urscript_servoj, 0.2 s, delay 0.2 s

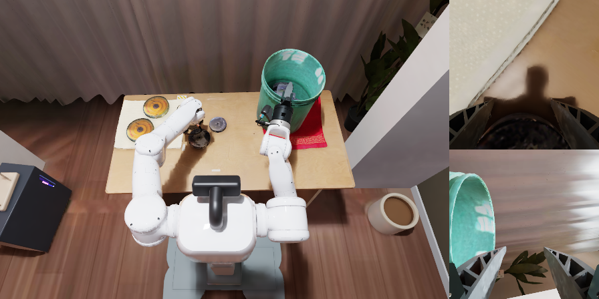R joints -82 -74 84 -132 -92 28 40, 511 -267 431, 94 -28 18, -19 -1 98, 47. L joints 17 -76 7 -42 -155 16 64, 587 161 17, 20 15 -97, 62 -79 0, 68. Camera -191 -34 1238, 47 1 -88, 0 -100 -2
servoj([-1.4340, -1.2928, 1.4672, -2.2954, -1.6096, 0.4831, 0.7007]) # right
rq_move(107) # right
servoj([0.2929, -1.3217, 0.1196, -0.7275, -2.7073, 0.2735, 1.1220]) # left
rq_move(41) # left

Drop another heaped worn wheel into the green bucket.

servoj([-1.8365, -1.2598, 1.6457, -2.3320, -1.2689, 0.2623, 0.1564]) # right
rq_move(109) # right
servoj([0.2949, -1.2989, 0.1204, -0.8107, -2.7074, 0.2184, 1.1455]) # left
rq_move(42) # left
